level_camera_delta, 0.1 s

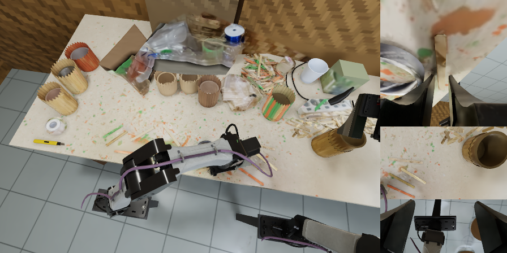R 443 437 172, 9 87 49, 98 -1 -18, 87. L 80 729 132, -1 100 0, 21 0 -98, 19. Camera 747, 0 92 39, 100 0 0

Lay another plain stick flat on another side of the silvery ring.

R500500500 L498471501500498500499
